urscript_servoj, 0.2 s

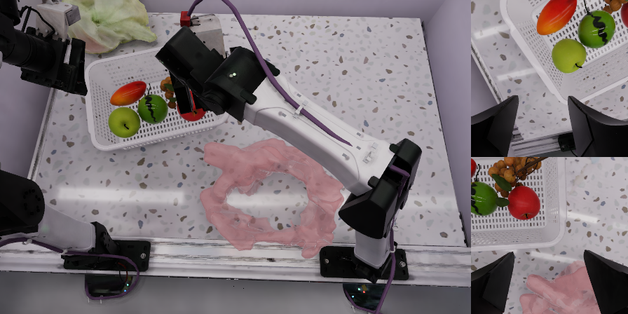R joints 55 113 117 -59 26 32, 318 52 228, 65 16 -74, 25 -97 1, 85. L joints 13 95 99 -72 11 26, 338 359 224, 40 -10 -91, -26 -96 0, 63. Camera -26 -13 798, 34 2 -94, 3 -100 -1
servoj([0.9681, 1.9642, 2.0361, -1.0367, 0.4540, 0.5584]) # right
rq_move(6) # right
servoj([0.2233, 1.6608, 1.7250, -1.2625, 0.1944, 0.4514]) # left
rq_move(69) # left

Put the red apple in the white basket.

servoj([0.9614, 1.9551, 2.0177, -1.0453, 0.4390, 0.5614]) # right
rq_move(5) # right
rq_move(67) # left
